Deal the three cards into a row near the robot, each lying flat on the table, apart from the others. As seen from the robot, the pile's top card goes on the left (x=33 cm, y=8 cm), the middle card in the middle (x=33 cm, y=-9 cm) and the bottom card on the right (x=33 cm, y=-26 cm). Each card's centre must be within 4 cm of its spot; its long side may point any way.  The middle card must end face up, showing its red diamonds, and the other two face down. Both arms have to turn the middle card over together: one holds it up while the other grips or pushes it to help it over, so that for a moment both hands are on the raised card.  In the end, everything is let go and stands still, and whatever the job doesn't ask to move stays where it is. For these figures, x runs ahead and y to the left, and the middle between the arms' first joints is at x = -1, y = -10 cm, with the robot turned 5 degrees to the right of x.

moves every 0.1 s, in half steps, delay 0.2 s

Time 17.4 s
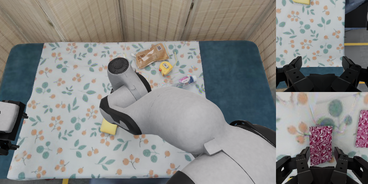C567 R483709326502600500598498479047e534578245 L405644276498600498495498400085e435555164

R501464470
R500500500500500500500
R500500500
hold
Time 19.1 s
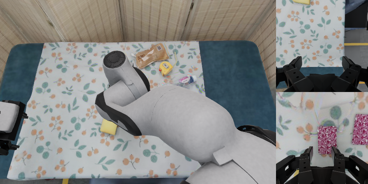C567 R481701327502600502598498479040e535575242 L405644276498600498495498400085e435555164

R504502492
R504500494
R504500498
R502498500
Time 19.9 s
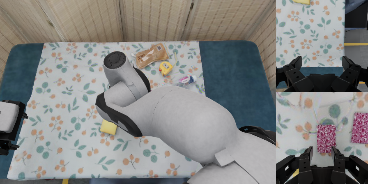C567 R482701326503600501598498479040e536575242 L405644276498600498495498400085e435555164

hold
R504508500500498500536
R508514502500498502536
R512528503500496502533
R516538505500494504524
R512548507500492506514
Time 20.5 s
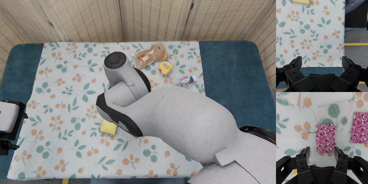C567 R483702325503600500598497479057e536575242 L405644276498600498495498400085e435555164

R508558510502492508505
R501558514502492506500
R495554514504492506500
R491544516504492506500
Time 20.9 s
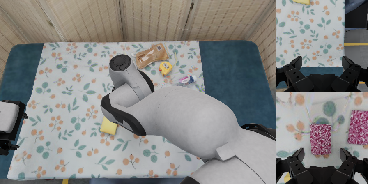C567 R487708324503600499598497479076e537576244 L405644276498600498495498400085e435555164

R489536516504492506500
R491528516504494504500
R491524518504494504500
R491518518504494504500
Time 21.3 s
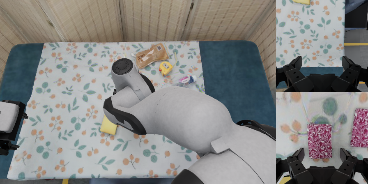C567 R487712324502600499598497480076e536578246 L405644276498600498495498400085e435555164

R491516520504494504500
R491516520504494504500
R491516520504494504500
R493514518504494504500
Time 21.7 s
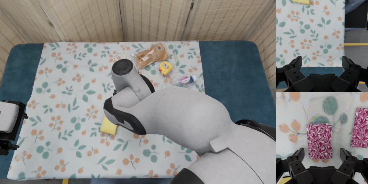C567 R486712324502600499598498480076e536579246 L405644276498600498495498400085e435555164

R495512514
R497506512
R498502508
R498498504
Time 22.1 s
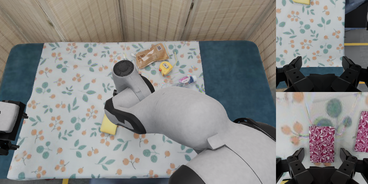C567 R486714326500600500598500482076e536580247 L405644276498600498495498400085e435555164

hold
hold
R500498496
R500498496
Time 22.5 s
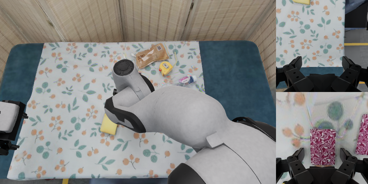C567 R485714327500600501599500483076e536581248 L405644276498600498495498400085e435555164

R500498496
R500498496
R500498496
R500498496
R500498496
R502502496498502500494
R504508496498500500494
R504510496500500500489
R502512496500500500494
R502512496
R500512496
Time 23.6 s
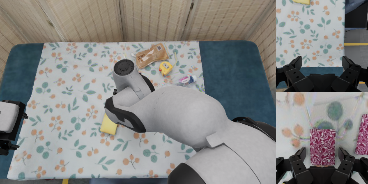C567 R486715327500600501598500482065e536581248 L405644276498600498495498400085e435555164

R500510496
R500508498
R500506498
R500506498
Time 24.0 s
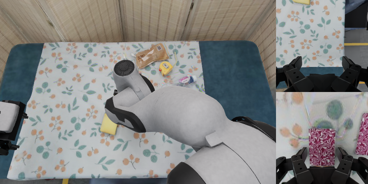C567 R486716326500600500598500482065e536581248 L405644276498600498495498400085e435555164

R500506498
R500506498
R500506498
R500506498
R500506498
R500506498
R500506498
R500506498
R500506498
R500504498500500500495
R500502498500500500495
R500502498500500500476
R500504498500500500480
R500504498500500500481
R500504496500500500488
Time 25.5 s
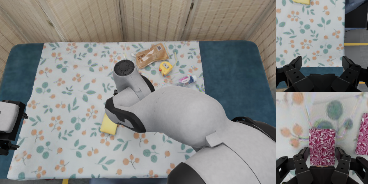C567 R486715327500600500598500482056e536581248 L405644276498600498495498400085e435555164

R500504496500500500488
R502504496500500500488
R502504496
R502504496
R502504496
R502504496
R502504496
R502504496
R502504496
R502504496
R502504496
R502504496
R502504496
R502496496
R502486496
R502466494
R500448494
R491420480
R482398465
R459394424
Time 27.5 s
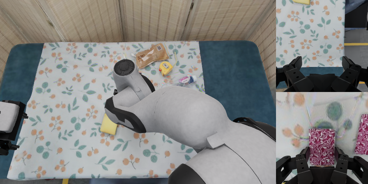C567 R485713327500600501598501482053e536579247 L405644276498600498495498400085e435555164

R441398391
R428420365
R423442350496504496490
R425460349496506496490
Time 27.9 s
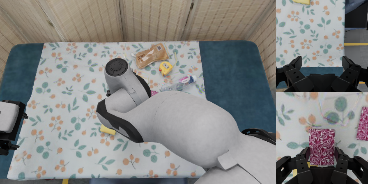C567 R476700317498600502599502485053e536572238 L405644276498600498495498400085e435555164

R426472353496506496490
R426482359498506496490
R426488365500506498490
R424502371502506498490
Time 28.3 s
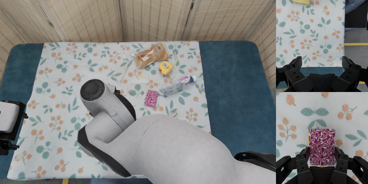C567 R462698294499600500599501485053e532567229 L405644276498600498495498400085e435555164

R423514375502506498490
R440536401504506498490
R453554428504504498490
R472562465504504498490
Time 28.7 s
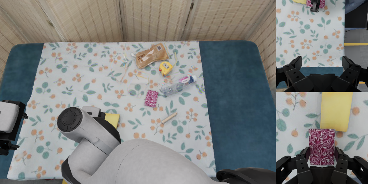C567 R451700276499600499599501485053e528566225 L405644276498600498495498400085e435555164

R484564491502504498490
R494550508504506498490
R493534516504506498490
R491516516504504498490
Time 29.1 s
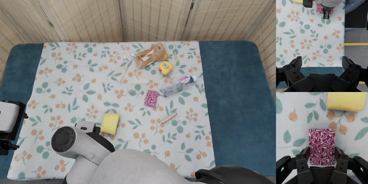C567 R447711267499600499599500485053e523569226 L405644276498600498495498400085e435555164

R487504513
R483496513
R483494513
R483494513
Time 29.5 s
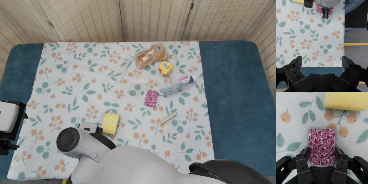C567 R448714267500600499599500484053e522571228 L405644276498600498495498400085e435555164

R485494513
R487496511
R494500508
R498502502
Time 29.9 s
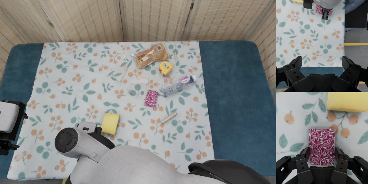C567 R446713269499600501599501483053e522571228 L405644276498600498495498400085e435555164

hold
R504500498
R504498498
R502496498
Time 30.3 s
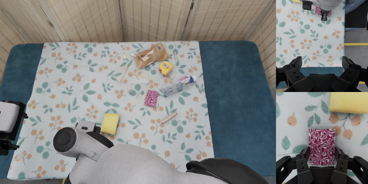C567 R446713269499600501598501483053e521572228 L405644276498600498495498400085e435555164

R502496498
R502496498
hold
hold
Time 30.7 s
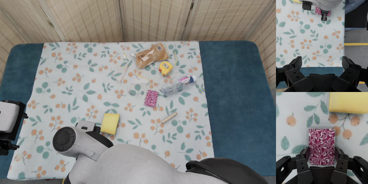C567 R446713269500600500599500483053e521572228 L405644276498600498495498400085e435555164

hold
R500500498
R500504498
R500506498
R500508498
R502508498500500500524
R502508500500500500524
R502506500500500500523
R502504500500500500514
R502492500500502500505
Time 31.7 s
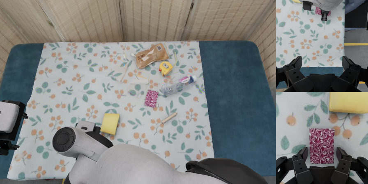C567 R446713269500600501599500483071e521572228 L405644276498600498495498400085e435555164

R502480500
R508450504
R516420511
R548404540500504502460
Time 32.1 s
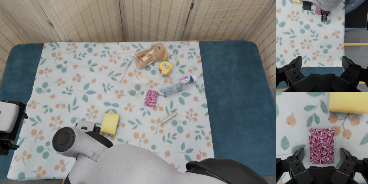C567 R446712269501600501599499483076e522571227 L405644276498600498495498400085e435555164

R579402566498504502460
R612424587498502504460
R634450596496500504467
R640476594496500504477
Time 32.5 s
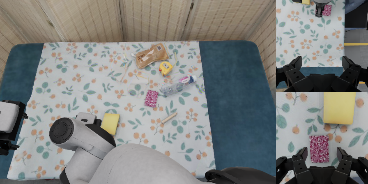C567 R453699279501600502598499480053e529566225 L405644276498600498495498400085e435555164

R638492592496498502487
R632498592
R626500592496498504500
R624500594
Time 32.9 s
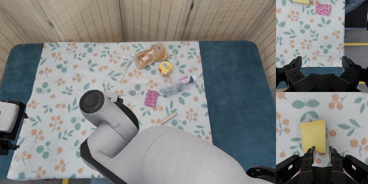C567 R471697294502600502598499478030e536563226 L405644276498600498495498400085e435555164

R620500597
R618500601
R613502605498498504500
R602514601
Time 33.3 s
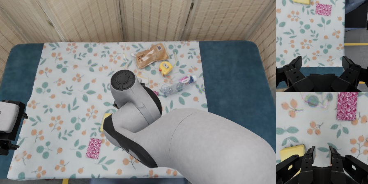C567 R491696309502600502597499477030e542564230 L405644276498600498495498400085e435555164

R592524596496498506500
R567542575496498506500
R545554558496498506500
R518554535496496506500
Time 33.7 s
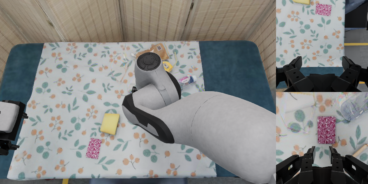C567 R509697324502600502597498476030e547566235 L405644276498600498495498400085e435555164

R501550522498496506500
R493532516500496506500
R493518516502496506500
R493508516504496506500
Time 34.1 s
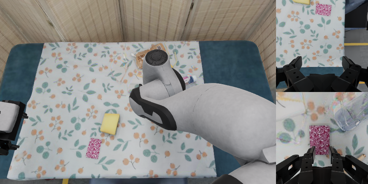C567 R513704328503600499597497475030e548570241 L405644276498600498495498400085e435555164

R493504516504496506500
R493504514504494506500
R495506512504494506500
R496506510502496506500
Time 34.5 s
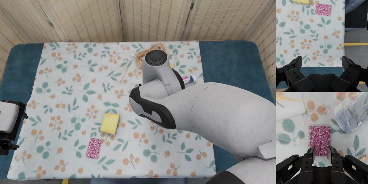C567 R513705328503600499597497475030e547571242 L405644276498600498495498400085e435555164

R498506506
R502504504
R502502504
hold
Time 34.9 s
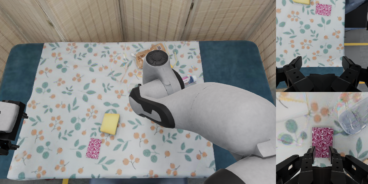C567 R512705329500600500597500477030e547571243 L405644276498600498495498400085e435555164

hold
hold
hold
hold
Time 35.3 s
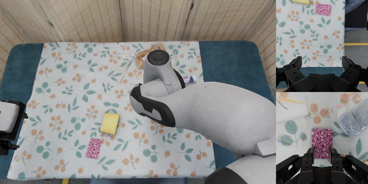C567 R513706330500600500597500477030e548572243 L405644276498600498495498400085e435555164

R498506498
R498512500
R498522500500502500500
R496530502
R496532504500504500500
R498530506
R498524506
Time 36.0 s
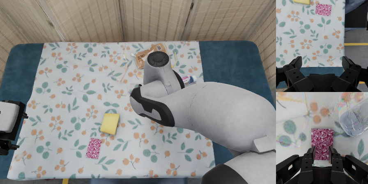C567 R512709330499600500597501477030e547573245 L405644276498600498495498400085e435555164

R500522506
R500518504
R502518504
R502516504
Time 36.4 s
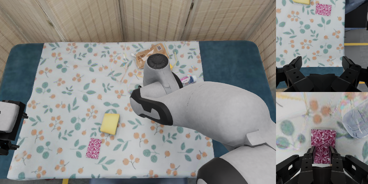C567 R512712330499600500597501477030e547575246 L405644276498600498495498400085e435555164

R502516504
R502518502
R502520502
R500520502
R496518500
R484518497
R474520493
R454520488
R441522483
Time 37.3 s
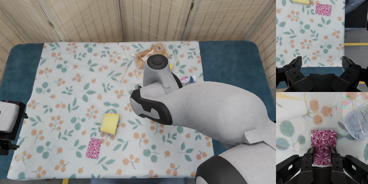C567 R512713330499600500597501477030e547576247 L405644276498600498495498400085e435555164

R425524477
R417526472498504496500
R415528470498504496500
R415530470498506496500
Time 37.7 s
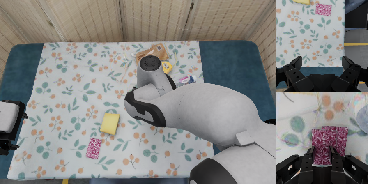C567 R502713329498600501597502478030e543577247 L405644276498600498495498400085e435555164

R417530468498506494500
R421530469498506494500
R433526471498504494500
R447526474496504494500
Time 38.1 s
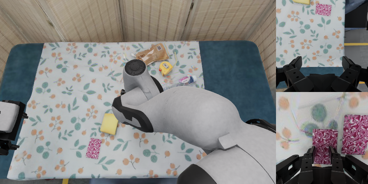C567 R489713326497600501597503477030e538578246 L405644276498600498495498400085e435555164

R467528479496504492500
R479528483496504492500
R491528486496504492500
R495526486496504492500
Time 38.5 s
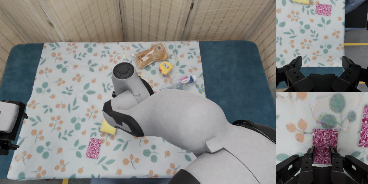C567 R482713324497600502597504477030e535579246 L405644276498600498495498400085e435555164

R499520486496504492500
R501514484496504492500
R501500484496504492500
R501486484496504492500
R505480484496504492500
R511474486496504492500
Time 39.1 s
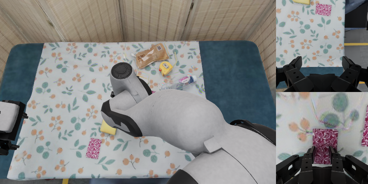C567 R481713323497600501597503477030e535579246 L405644276498600498495498400085e435555164

R517476487498504492500
R523478487498504494500
R521484487498504494540
R521492485498504494540
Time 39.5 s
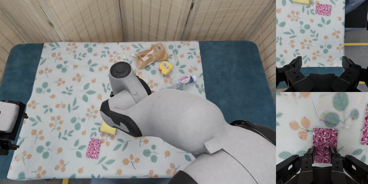C567 R481712323497600501597503477030e535579246 L405644276498600498495498400085e435555164

R519500483498504494540
R517506483498504494534
R515512483498504494525
R513516487498504494515
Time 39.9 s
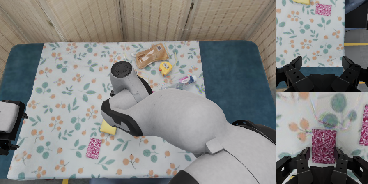C567 R482712324497600500597503477056e535579246 L405644276498600498495498400085e435555164

R513516489500504494506
R512514491500504494500
R510508494502504494500
R510504496502504494500
